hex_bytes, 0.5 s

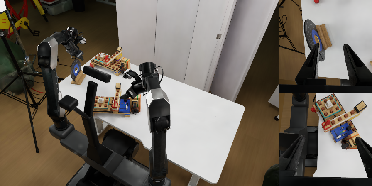R -64 770 811, -64 65 40, 53 1 85, 93. L -398 824 1194, 14 89 44, 84 13 -53, 47. Camera 1042, 0 69 72, 100 0 0

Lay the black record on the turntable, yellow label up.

80080080080080080000073A6667DF87185D49D7EA
